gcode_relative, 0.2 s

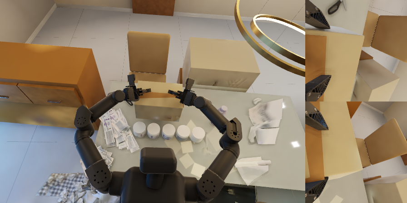R 691 -117 282, 64 30 -71, 1 -92 -38, 108. L 687 127 286, 65 -28 -71, 1 -93 38, 108. Camera -138 15 1385, 56 3 -83, 9 -100 3

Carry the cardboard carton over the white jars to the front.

T1 G91 G1 X-16.0 Y-2.1 Z18.2 A-0.1 B0.4 C0.0 S108.0
T2 G91 G1 X-16.4 Y1.9 Z18.2 A0.0 B0.5 C0.0 S108.0
